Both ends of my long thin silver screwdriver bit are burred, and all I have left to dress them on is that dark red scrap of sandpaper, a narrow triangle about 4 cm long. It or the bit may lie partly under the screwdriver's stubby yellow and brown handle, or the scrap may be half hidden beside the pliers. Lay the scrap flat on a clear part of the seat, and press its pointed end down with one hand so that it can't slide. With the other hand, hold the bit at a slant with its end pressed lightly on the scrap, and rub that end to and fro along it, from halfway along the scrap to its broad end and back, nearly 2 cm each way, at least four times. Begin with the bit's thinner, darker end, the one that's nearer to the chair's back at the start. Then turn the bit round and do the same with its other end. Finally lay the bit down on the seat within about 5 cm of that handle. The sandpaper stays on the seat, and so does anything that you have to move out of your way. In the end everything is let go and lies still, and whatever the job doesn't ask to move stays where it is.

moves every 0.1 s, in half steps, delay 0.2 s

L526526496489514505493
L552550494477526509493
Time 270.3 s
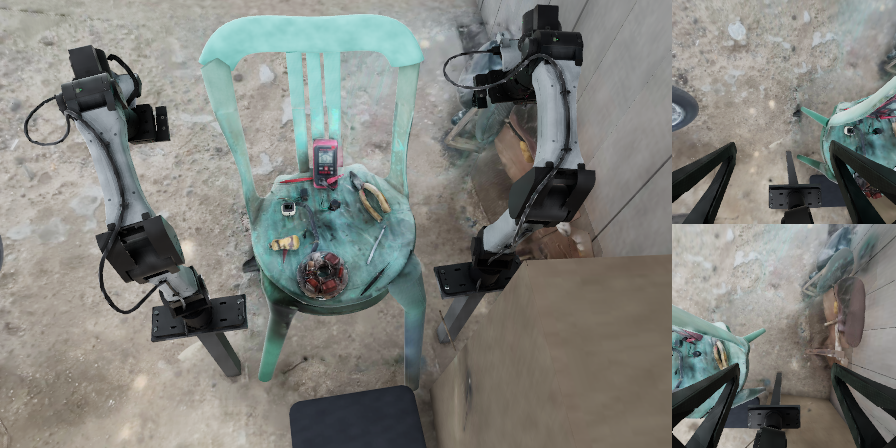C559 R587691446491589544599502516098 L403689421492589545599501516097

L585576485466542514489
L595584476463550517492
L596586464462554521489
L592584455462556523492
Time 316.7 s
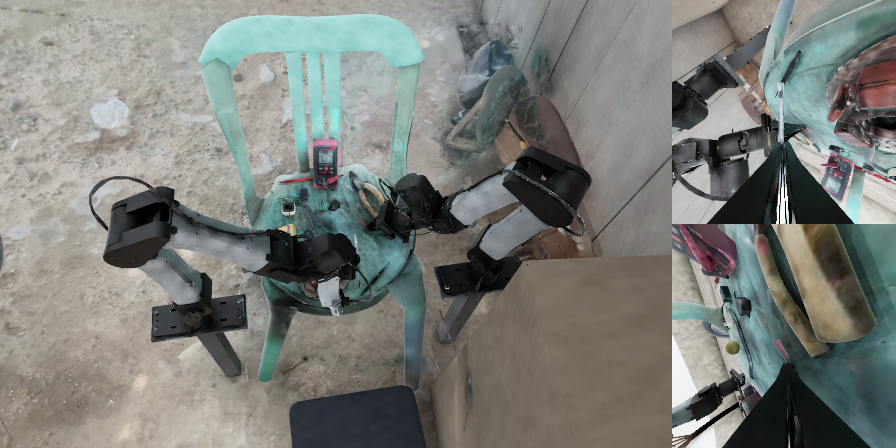C559 R518759407426565519563576487000 L514743377559566546420552529005

R497492507503502503500
R501502506502502500500
R503508503499502496500
R504512501
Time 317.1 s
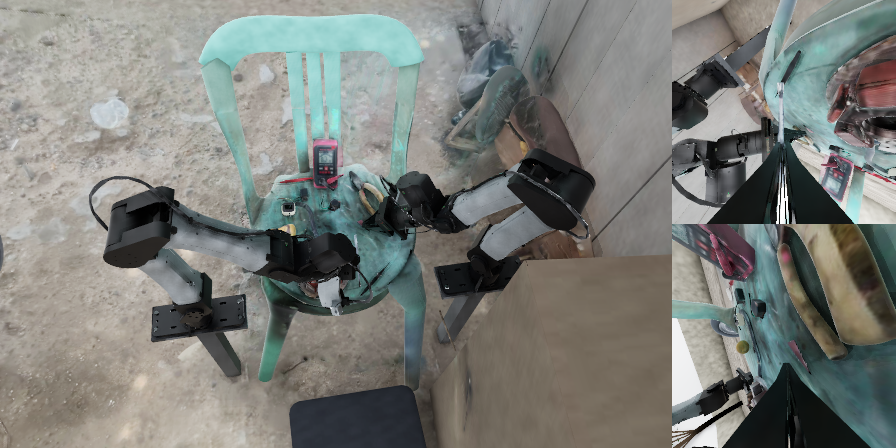C559 R517758408424562520561578489000 L514743377559566546420552529005

R505510503
R503506503
R503502503
R503502503
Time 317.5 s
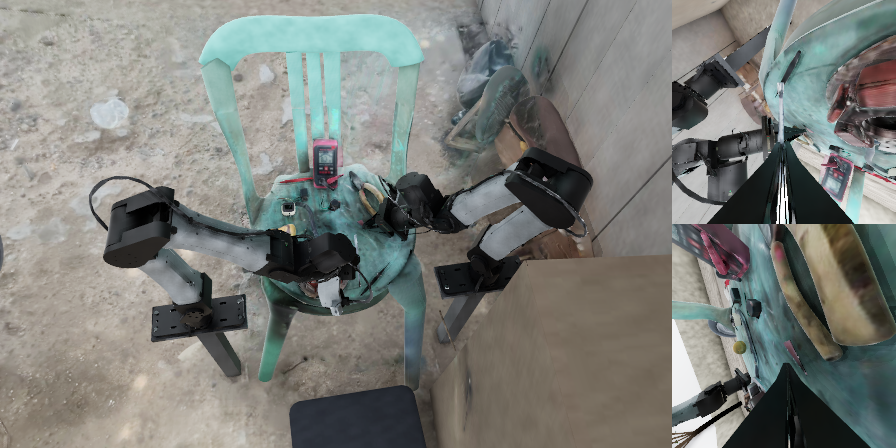C559 R518759408425564519562577488000 L514743377559566546420552529005

R503502503
R503502503
R503502503
R503502503
R503502503
R502502502
R502504500
R502504500
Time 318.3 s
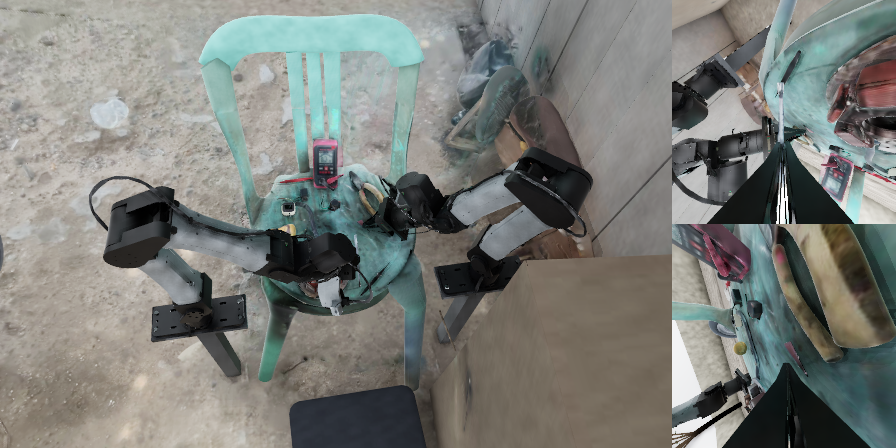C559 R518758408425563520562577488000 L514743377559566546420552529005

R502504500
R502504500
R502504498
R502502498
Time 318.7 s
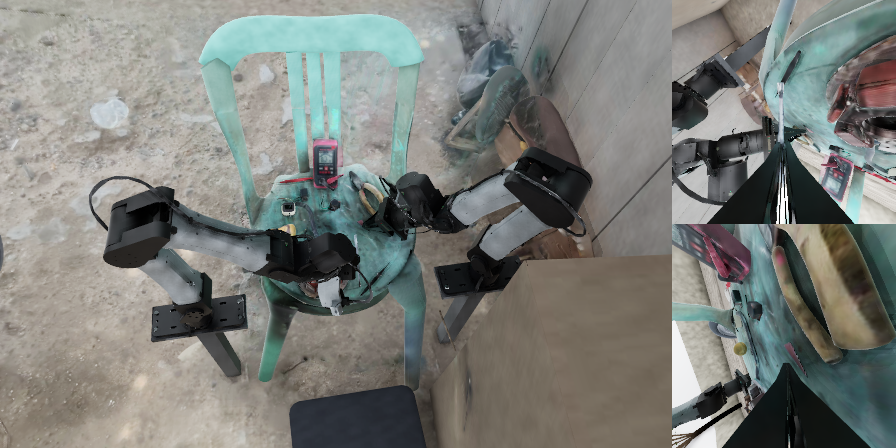C559 R518759408425563521562577488000 L514743377559566546420552529005

R502502500
R502502498
R502502498
hold
R502502498
R502502498
hold
R502502498
hold
R505506495497500497500
R506510490495498495500
R509514488492498494500
R511516485490496494500
R509516486490496494500
R507514486492496494500
R508514488492498494500
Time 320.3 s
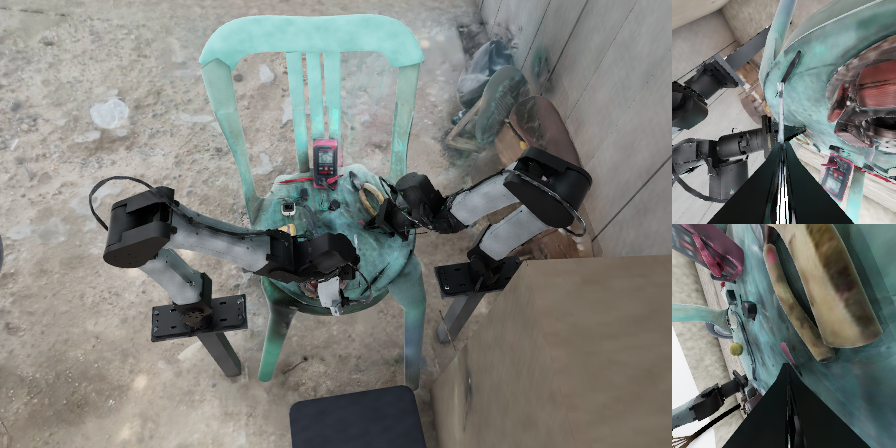C559 R519760408427566519564575487000 L514743377559566546420552529005

R508514488492498494500
R508512490495498495500
R508512492495498495500
R508512490494498493500
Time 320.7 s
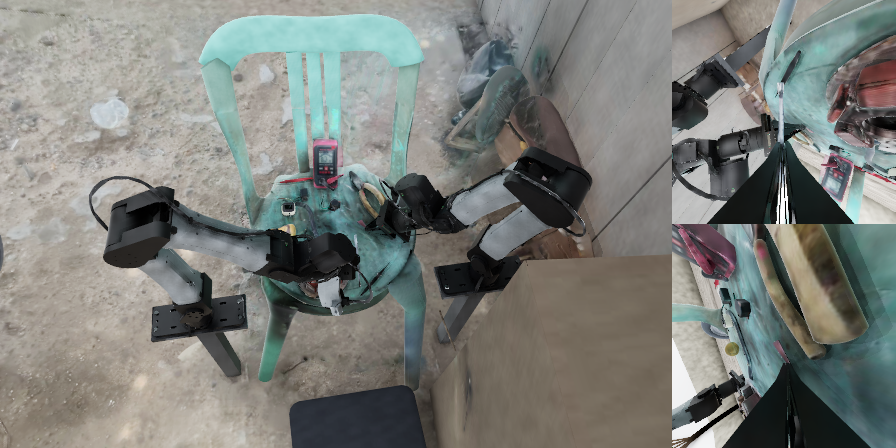C559 R520761407428567518566574486000 L514743377559566546420552529005

R510514490494498493500
R510514490494498493500
R512516489492498494500
R513518487492498492500
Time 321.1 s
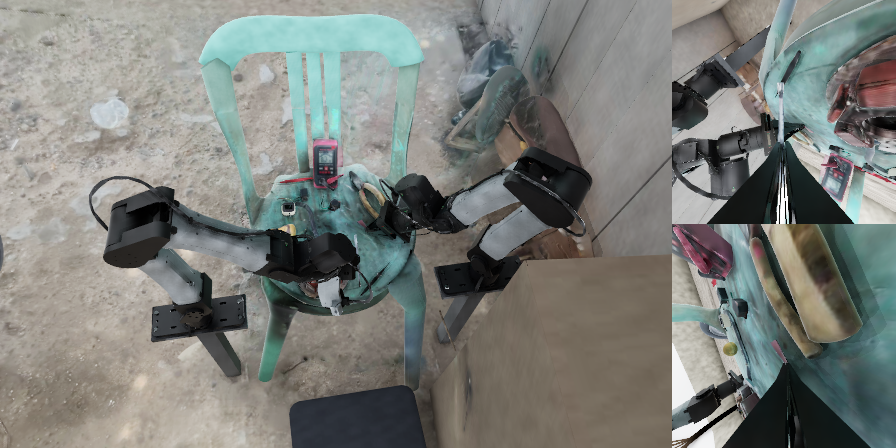C559 R520761407429568518566574486000 L514743377559566546420552529005

R513518487492498492500
R515522484491498490500
R500500500500500500500
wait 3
L460506495487508513495
R501502496 L417512488475514526495
R502502498 L421480542482496510495
L444456595492474494495
R502502498 L487468626505460487495
L524480632513458485495
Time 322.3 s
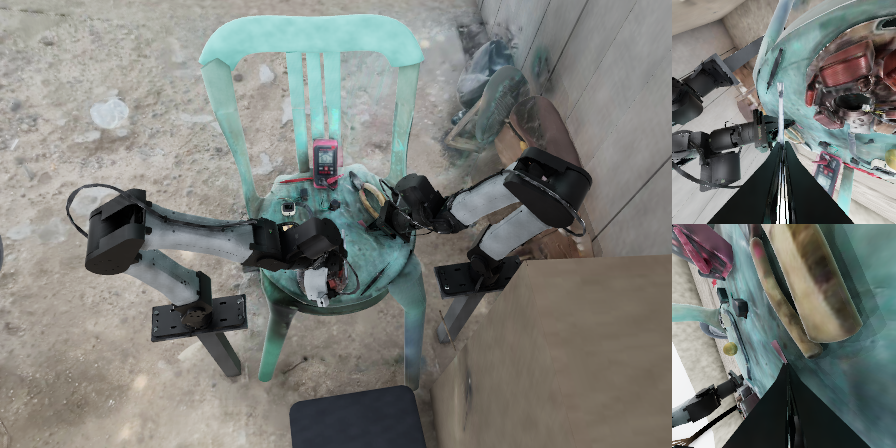C559 R520761407428567518566574486000 L504738386555570545418553519005

L554488631519458483495
L563490642524456478495
L555498635524458478495
L546506629524460478495
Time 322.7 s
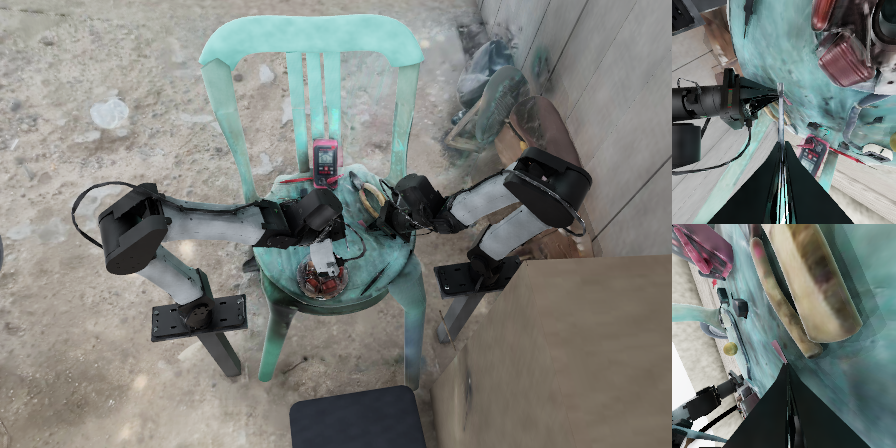C559 R520761407428567518566574486000 L508741402547567557416554507005

L534512607518466481495
L529514590517472484495
L519516565512480489495
L511520551508486492495
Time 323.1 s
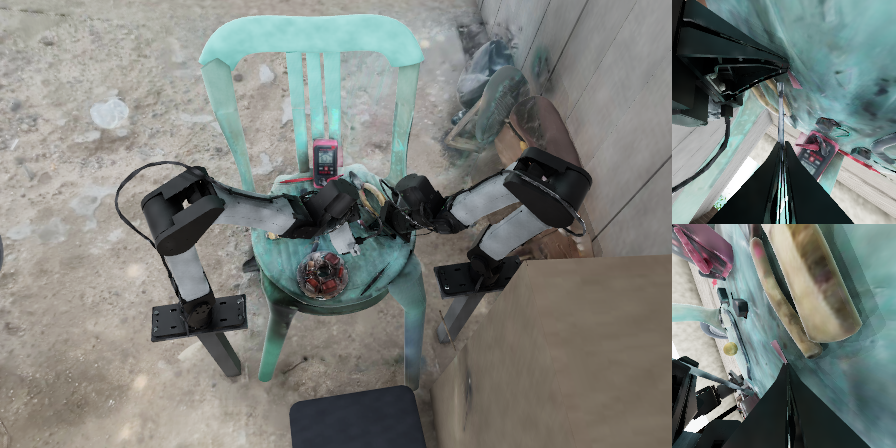C559 R520761407428567518566574486000 L512747418540561568417556497005

L508510537506490492495
L506500527506492492495
L507492521505494493495
L506492517505494495495
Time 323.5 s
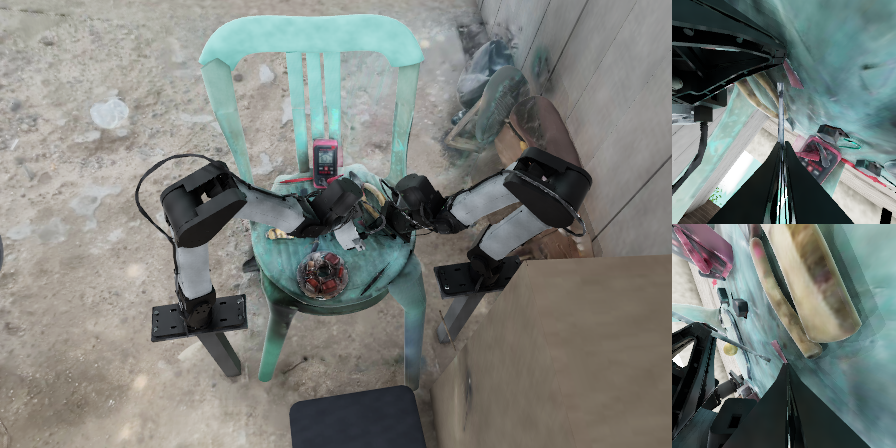C559 R520761407428567518566574486000 L513750422538559571418558495005

L504494518503494497495
L504494518503494497495
L504494518503494495495
L504496516503494497495
L504496516503494497495
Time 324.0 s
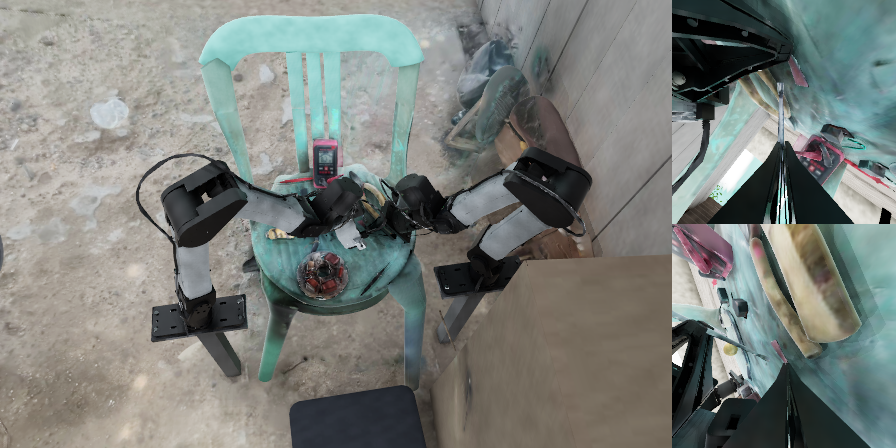C559 R520761407428567518566574486000 L513750422538559571419558495005

L504498516503494497495
L504498516503494497495
L504496516503494497495
L504498516503494497495
L504498516503494497495
L504498516503494497495
L504498516503494497495
L504498516503494497495
L503496514503496495495
L502494510
L501496506
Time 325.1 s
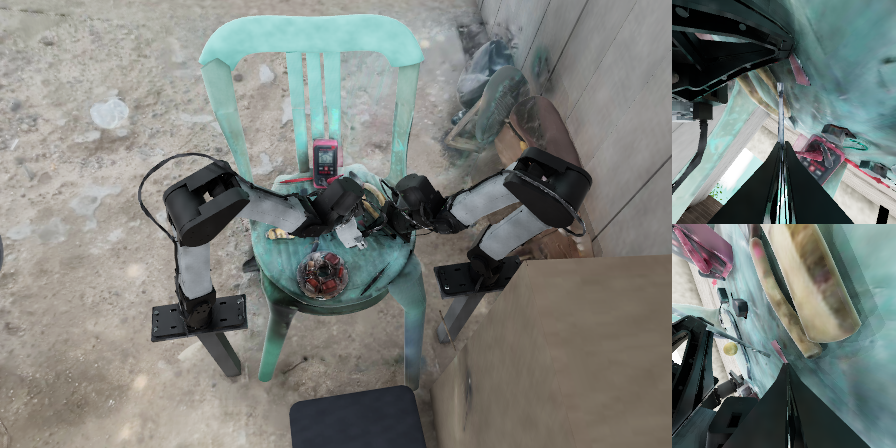C559 R520761407428567518566574486000 L514750424537558573419559495005

hold
hold
hold
hold
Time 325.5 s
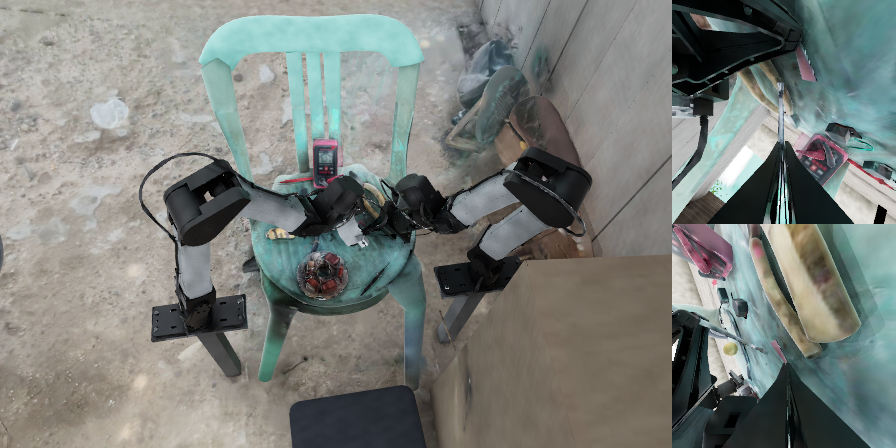C559 R520761407428567518566574486000 L514749424538557573420560495005

L500506500496500499495
L502510500494504499495
L504512499491506498495
L507512496491508498495
L509510494491508498495
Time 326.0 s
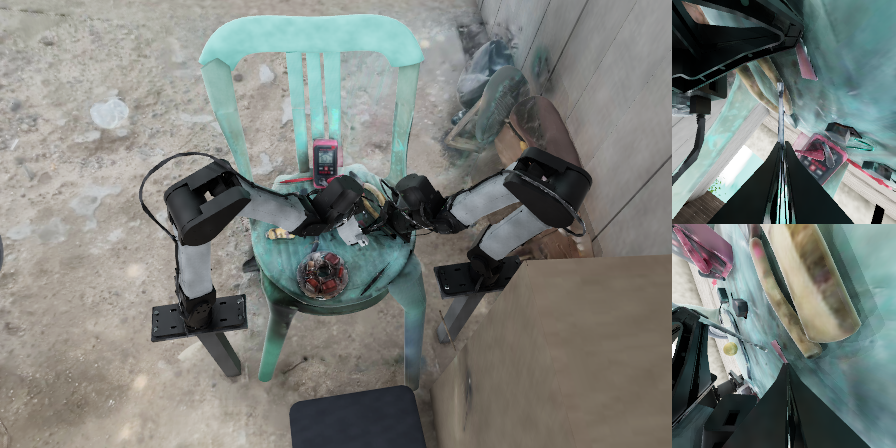C559 R520761407428567518566574486000 L513750425537557573420560494005

L509506494493506497495
L509504494496506499495
L507502494
L507502494
